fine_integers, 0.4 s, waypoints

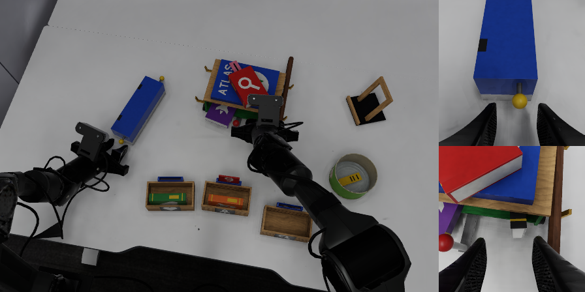R 443 -61 109, 63 8 -77, 11 -99 -1, 35. L 349 280 45, 73 -21 -66, -26 -96 1, 33. Camera 30 -37 944, 38 7 -92, 19 -98 0
44300,-6109,10851,-29061,-1601,-10378,3454,34919,27980,4529,27304,-3572,12414,3294

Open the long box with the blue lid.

45867,-6321,8851,-29188,-1762,-10397,3456,35839,27700,4700,27224,-3683,12662,2895
